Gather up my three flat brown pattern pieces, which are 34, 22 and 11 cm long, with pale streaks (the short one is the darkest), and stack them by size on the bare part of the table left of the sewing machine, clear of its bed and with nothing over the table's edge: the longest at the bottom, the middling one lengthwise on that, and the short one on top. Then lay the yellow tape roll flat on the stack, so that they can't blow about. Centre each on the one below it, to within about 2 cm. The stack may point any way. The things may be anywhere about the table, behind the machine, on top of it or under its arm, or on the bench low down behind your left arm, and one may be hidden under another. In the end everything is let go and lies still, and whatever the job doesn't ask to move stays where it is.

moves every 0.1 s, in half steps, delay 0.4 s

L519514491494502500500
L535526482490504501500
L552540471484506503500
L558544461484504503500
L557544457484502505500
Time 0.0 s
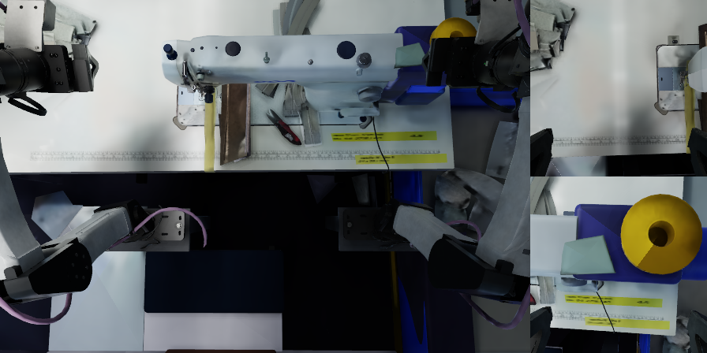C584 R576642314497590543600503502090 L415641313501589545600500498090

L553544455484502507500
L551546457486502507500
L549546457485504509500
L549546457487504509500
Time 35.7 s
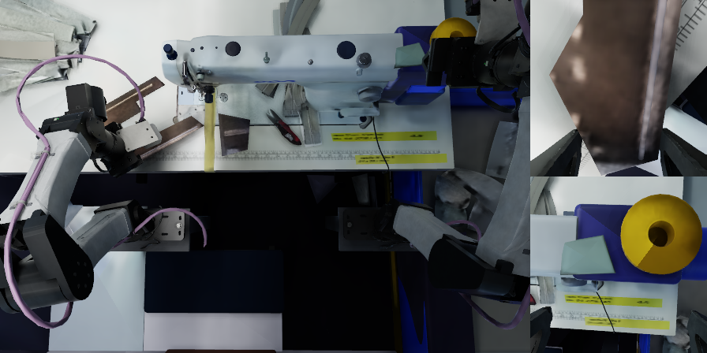C584 R576642314497590543600503502090 L413706285499600499552500415051

L421500551510504497500
L421502553510502497500
L427506552510500497500
L445504543508500496500
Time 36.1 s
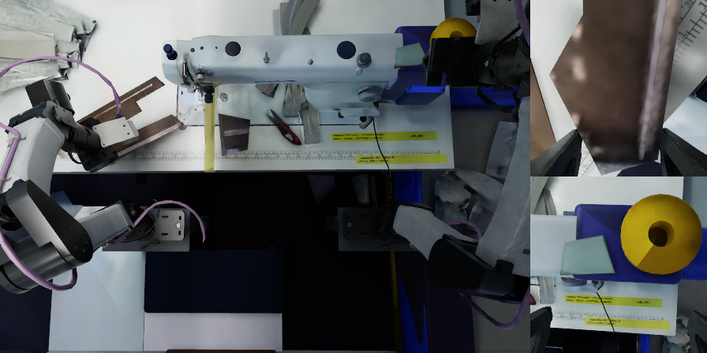C584 R576642314497590543600503502090 L400706288500600498550499414051

L454506537508498496500
L460506534508498496500
L460508532508496498500
L464508532508496498500
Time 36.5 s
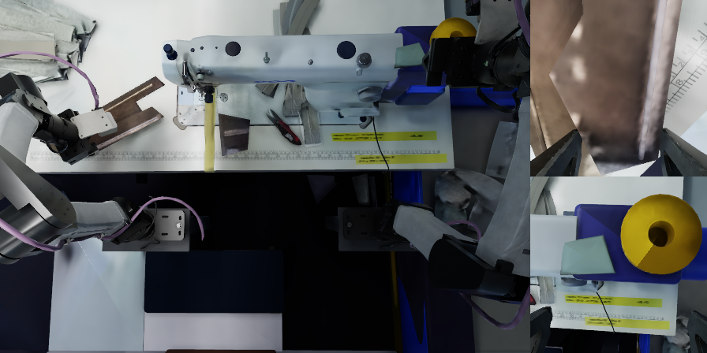C584 R576642314497590543600503502090 L389707293500600499551499414051

L470506528508496498500
L477504525508496498500
L479506521506496498500
L481510521506496498500
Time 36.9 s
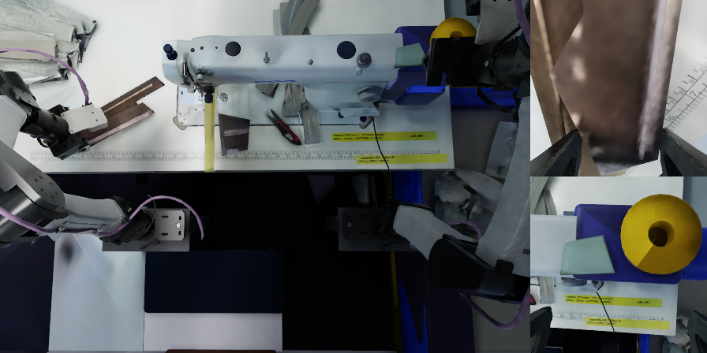C584 R576642314497590543600503502090 L384709296500600499551499414051

L479514521506496498500
L481512519506496498500
L483510517506496498500
L485508517506496498500
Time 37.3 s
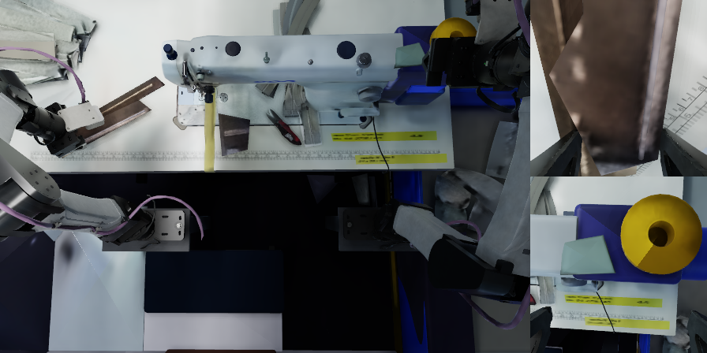C584 R576642314497590543600503502090 L382710297500600499552499414051

L487506517506496498500
L487504517506496498500
L487504517508496498500
L487502517508496498500
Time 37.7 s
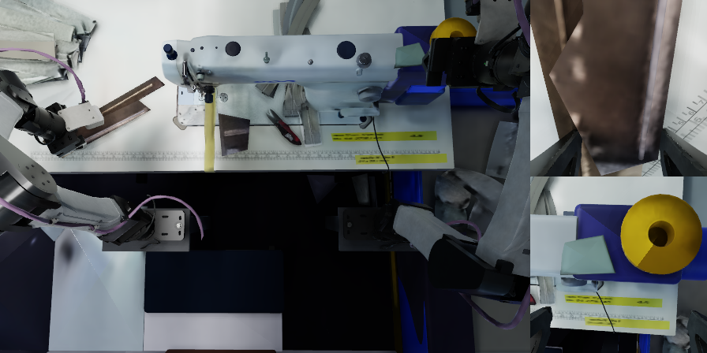C584 R576642314497590543600503502090 L381711297500600499552499415051

L487502517508496498500
L491502514506498498500
L497500512
L502500506
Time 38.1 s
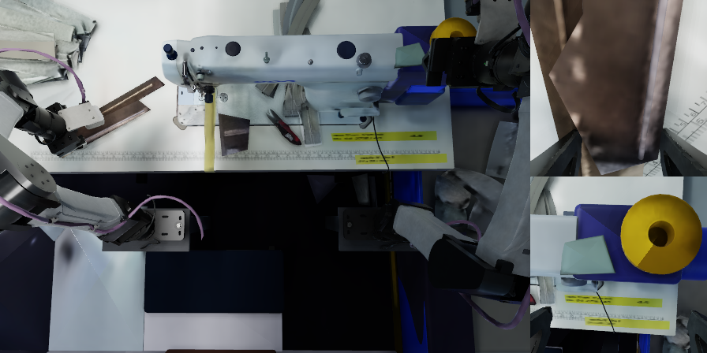C584 R576642314497590543600503502090 L381712298500600499552500415051

L504500502
hold
hold
hold
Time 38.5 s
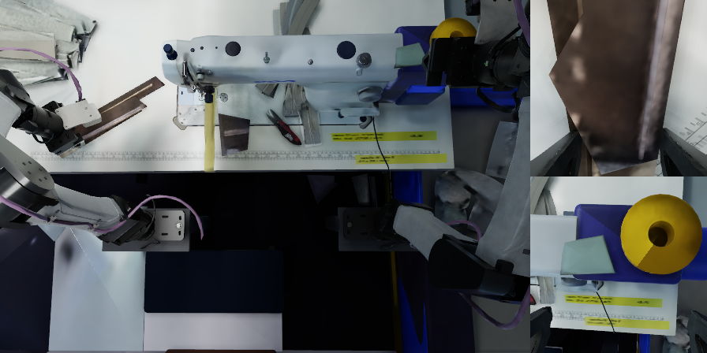C584 R576642314497590543600503502090 L379712299500600502553502415051

hold
L500502498498500500518
L500504498498500500518
L500502498500500500512
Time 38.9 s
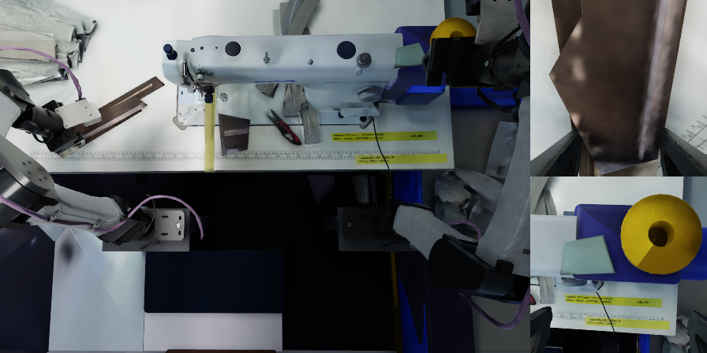C584 R576642314497590543600503502090 L379712300500600502553502415051

hold
hold
hold
hold
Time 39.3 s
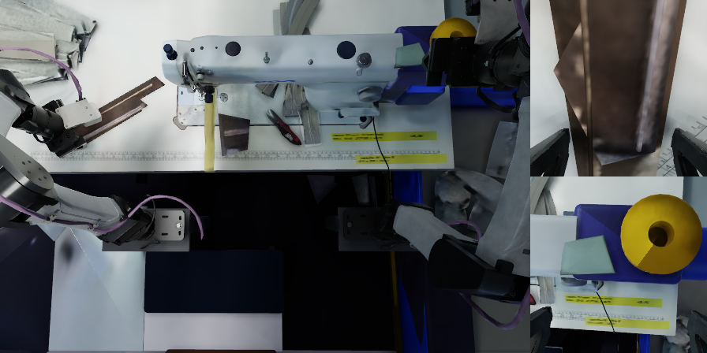C584 R576642314497590543600503502090 L380712299501600502553501415068

R506504502514504501500 L498472502502500502500
R512510507530508502500 L496446506506500504500
R516512507542510500500 L518430499502494506500
R517500515554510499500 L543424492498488506500
R518490527560510499500 L571444478490480505500
R520488533560508499500 L588464469484476503500
R520486535560508497500 L591482459482472505521
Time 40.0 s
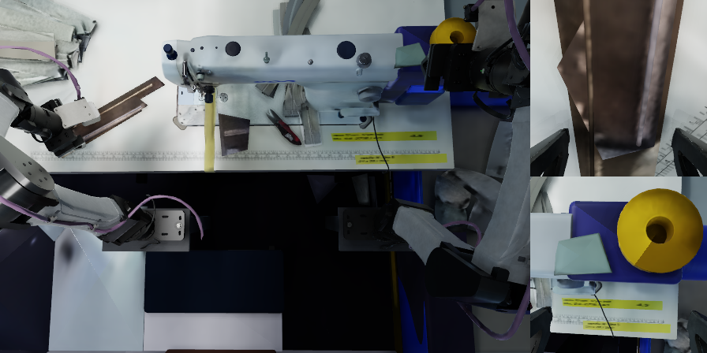C584 R577647312498587549600502500090 L379708300499600504553504415068

R518484535562506496500 L591492451482470505521
R518480531562504494500 L587492451485470509512
R518476529563504492500 L583492455489472511500
R514468529548502493500 L581492457493474512500
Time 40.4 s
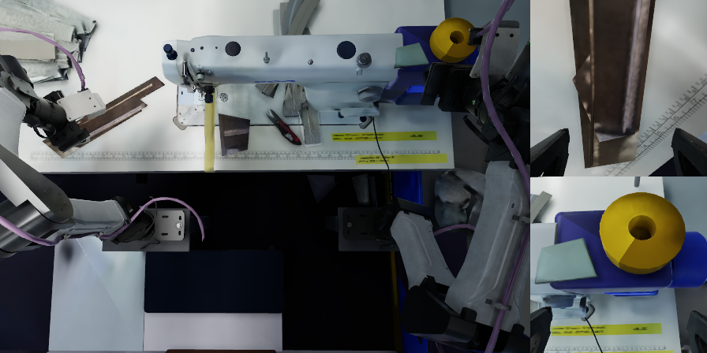C584 R580650312503573568600502494090 L391700300497600502557504418077

R506464526534500496500 L579494458497474512500
R505460522524498497500 L579494458499476510500
R503472516516500499500 L577494458503478510500
R501484510512500501500 L575494458506478508500
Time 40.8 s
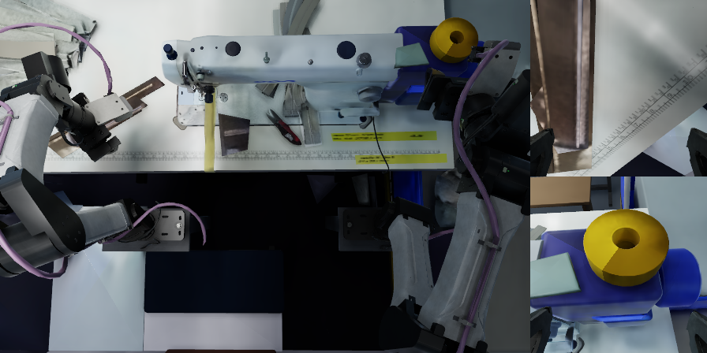C584 R582653314507555583600501491090 L406699296494600498563502422088

R500488508508500500500 L572496460508480506500
R500494506 L572496462510480503500
R500496504 L572498464512480501500
L572500464510480499500
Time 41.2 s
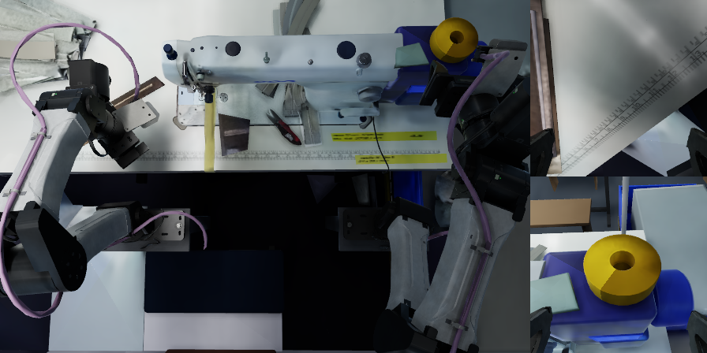C584 R583649316508548588600500491090 L420697291491600501565506424088

L572502466510480499500
L570504470508478498500
R500504498 L572504474506474498500
L571506480506468496500
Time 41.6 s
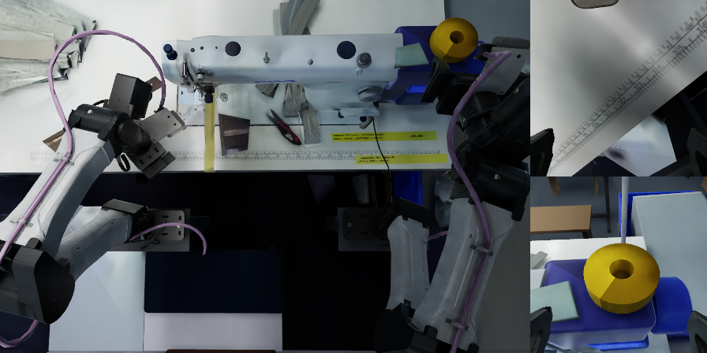C584 R583647317508545589600500491090 L435696287493600507566509425088

L577508488506464496500
L580504501506456494500
L586500509508450492500
L581500515509440490500
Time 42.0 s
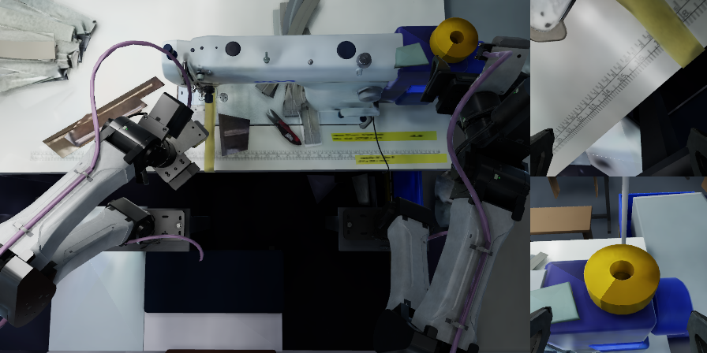C584 R583648317508545589600500491090 L447697281495600507568509427088

L575500514507436490500
L567500516505434490500
L561500516503436490500
L543500513502452492500
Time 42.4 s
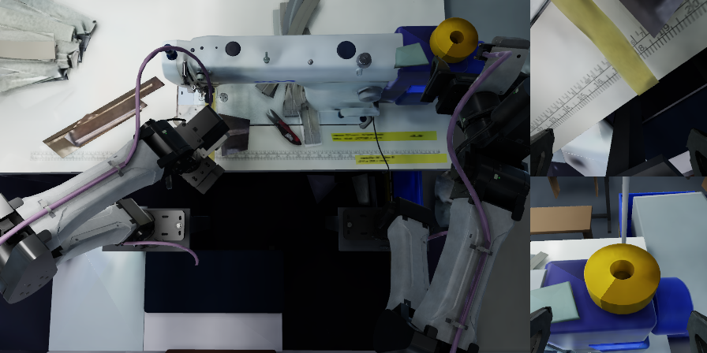C584 R583648317508545589600500491090 L460699280495600506579508440088

L537500510502456492500
L533500510502460494500
L533498510502462494500
L527498510502470496500
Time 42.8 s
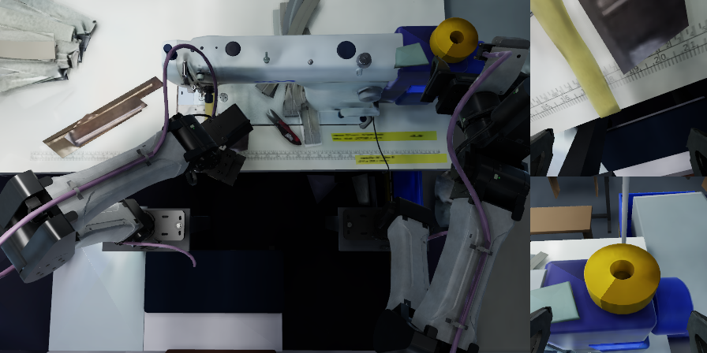C584 R583648317508545589600500491090 L469700281497600503593503464088

L524498507502472496500
L522500507500474498500
L524500507500474498500
L525500509500474498500
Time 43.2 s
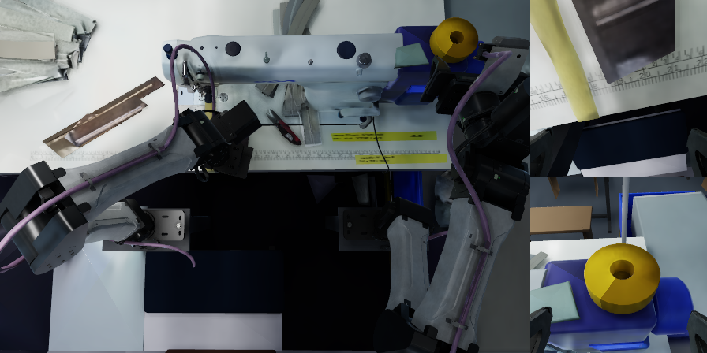C584 R583648317508546589600500491090 L473700282500600501598500480088

L522498507502476498500
L516498507502482498500
L510498505504488500500
L508498504504492500500
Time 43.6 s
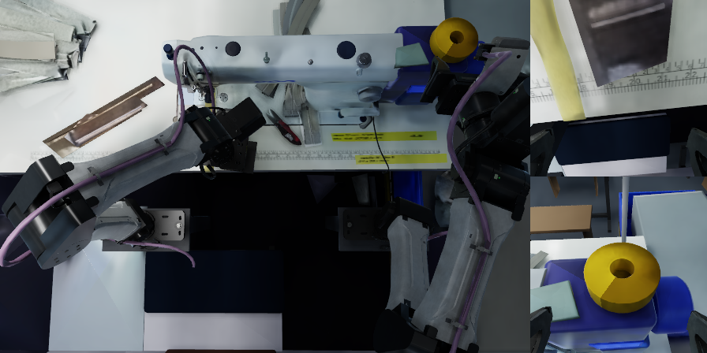C584 R583648316508546589600500491090 L476701283501600499600499491088

L506498504504496500500
L506498504
L504498504
L502498504
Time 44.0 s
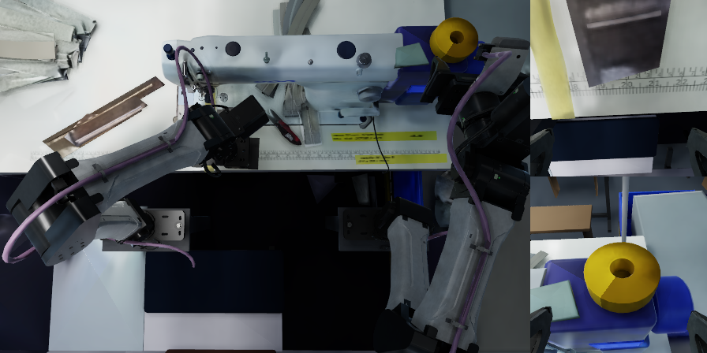C584 R583648316508546589600500491090 L477701283502600499600498497088

L500500504
L498500504
hold
hold
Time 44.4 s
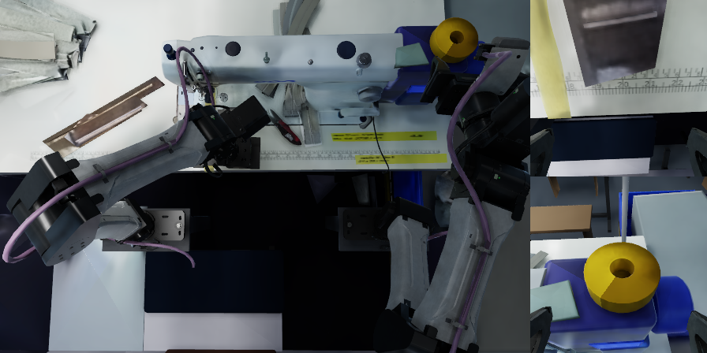C584 R583648316508546589600500491090 L478700283503600499600497498088

hold
hold
hold
R501512522 L499514510
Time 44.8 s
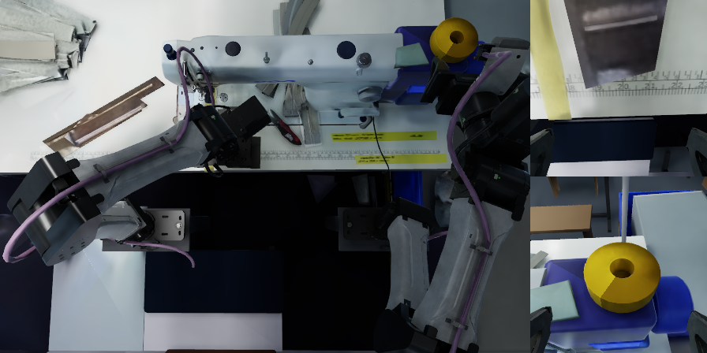C584 R583648316508546589600500491090 L478701283502600500600498499088

R503526544 L499528522
R506532560 L498542532
R510526565 L496544536
R511504551510504497500 L496534530
R512486543514504495500 L497532522
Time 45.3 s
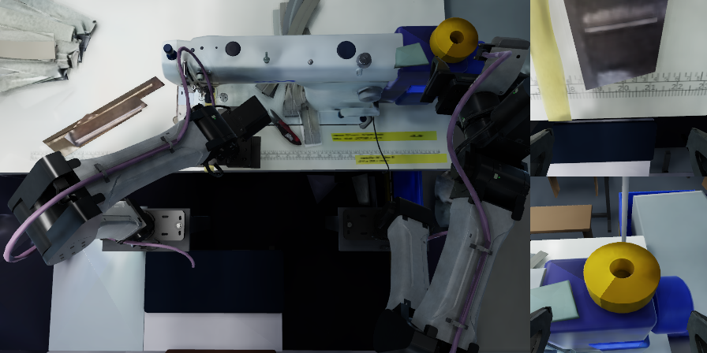C584 R583650318507547588600501492090 L478702284502600500600498499088

R510482537514504497500 L495532514
R508488533510504497500 L491534512
R506492528508504498500 L490532507
R505490524508504496500 L486530505
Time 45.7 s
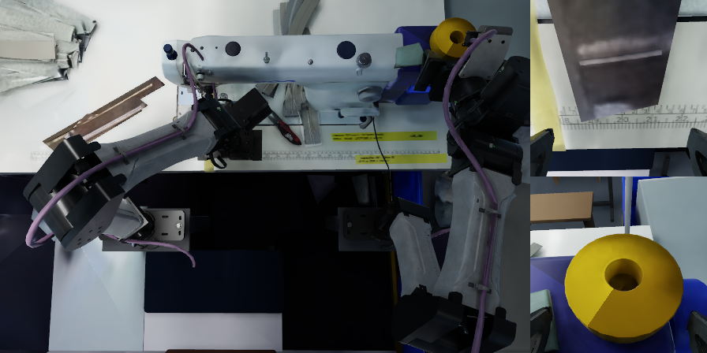C584 R584657326506550586600501493090 L478707289502600501600498499088

R505490518508504498500 L486524501
R505492518506504498500 L482524495
R505494518506504498500 L480526491496502506500
R505498520504504498500 L479528489496502506500
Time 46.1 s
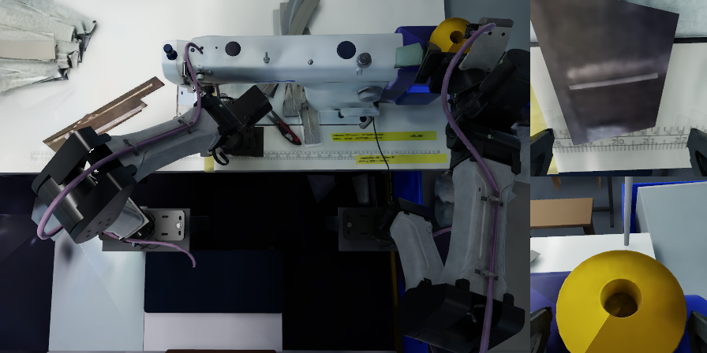C584 R584658329505549587600502493090 L479711292503600502600497499088

R503496518506504498500 L481524489496502506500
R503492514506502498500 L481518489496502504500
R503492510 L481516489496502504500
R502492508 L481516489496502504500
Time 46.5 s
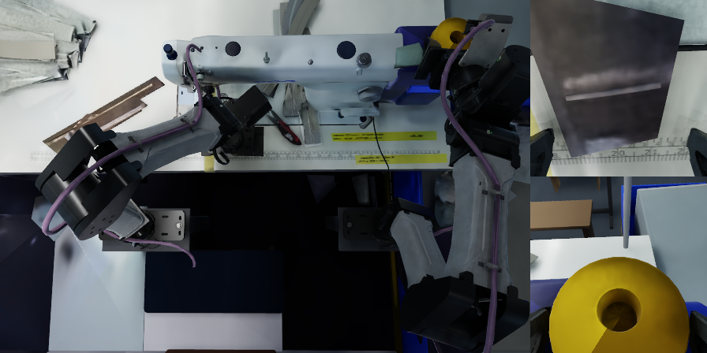C584 R585658331506548587600501493090 L479713292503600501600497499088

R504492506 L481516489496502506500
R504492506504504498500 L481516489496502506500
R502494506 L481516489496502506500
R502496504 L483516489496502504500
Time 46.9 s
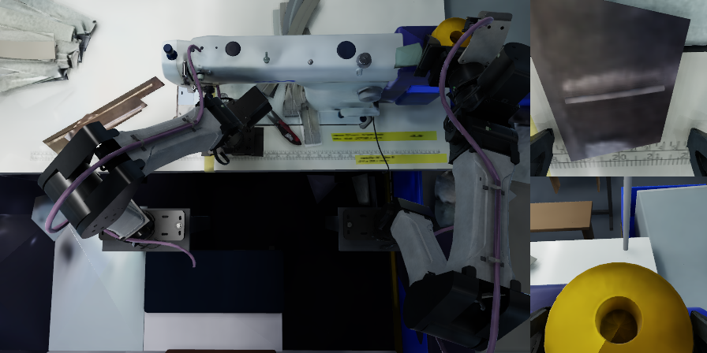C584 R585658332506548588600501493090 L479713292502600501600498499088

L482516491
L482516491496502504500
L481516489496502504500
L481516489496502504500
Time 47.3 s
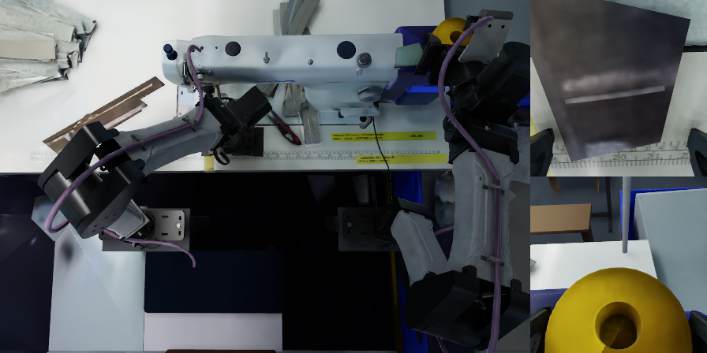C584 R585657333507546588600501492090 L479713292502600501600498499088

L481516489496502504500
L481518489496502506500
R498502500 L481518489496502508500
R498500500500500500495 L481518489496502508495
R498500500500500500495 L480518491496500508495
R498500500500500500492 L482518491496500506492
R498500500500500500492 L484518491496500506492
R498500500500500500492 L487518489496502504492
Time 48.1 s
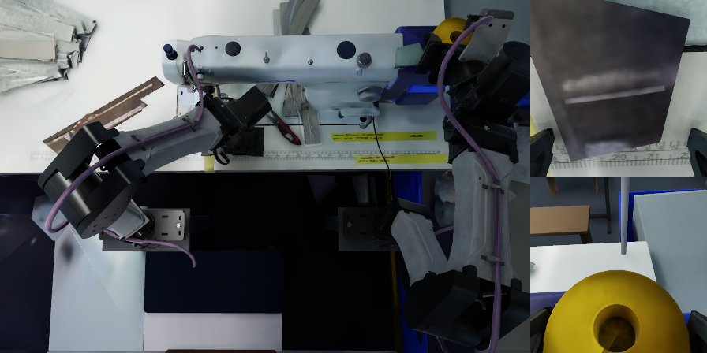C584 R585657333507546589600501491088 L479713292502600501600498499087

R500500500500500500492 L489516489496502504492
R500500500500500500492 L489516489494502504492
R500500500500500500495 L487516489494500504492
R500500500500500500495 L489516487494502504492
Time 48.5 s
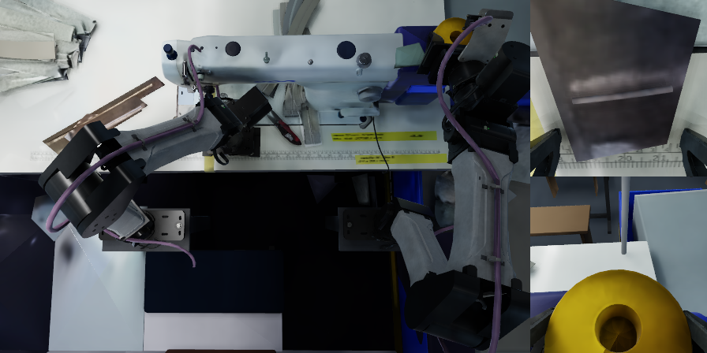C584 R585657333507546589600501491078 L478713292500600502600500499076

R500500500500500500506 L489516487494502504492
L487516487494502504492
L487516487494500504495
R498474494502500498500 L498494498500500496495
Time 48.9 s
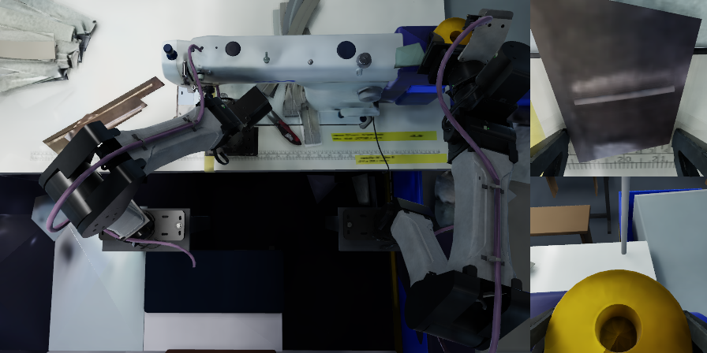C584 R585657333507546589600501491078 L478713292500600502600500499067

R499446490506500498500 L510472509505500488506
R479428479506496498500 L501458486505508488500
R461408474508492498500 L492448463505514490500
R465424478508492498500 L488454463502514492500
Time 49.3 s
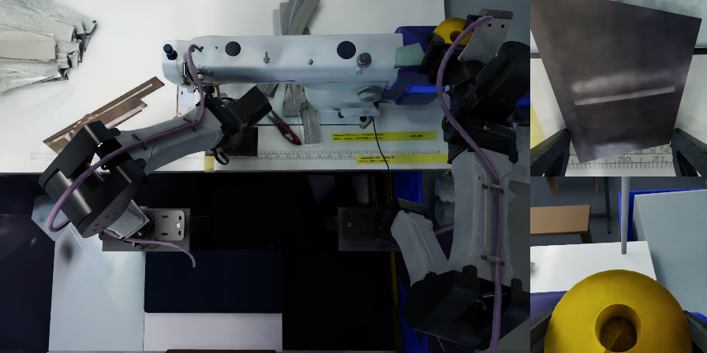C584 R585657333507546589600501491078 L478713292500600502600500499066

R455446473504490498500 L474462460500526498500
R448472469498488500500 L458472462500538502500
R430476464498482500500 L442474463500548502500
R426470460502480500500 L434474470502554502500
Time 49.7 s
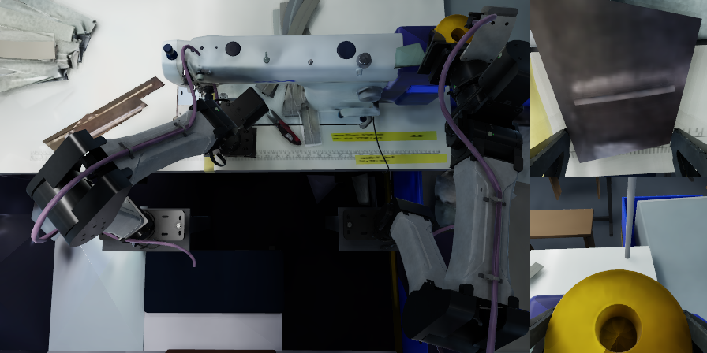C584 R580648330505543590600500495078 L478708290505600505600495495066

R428468460502478500500 L431476484502554502500
R428474460502478500500 L428482492502554502500
R430478462500476500500 L426484496502554504500
R428478462500476500500 L428486498502552504500
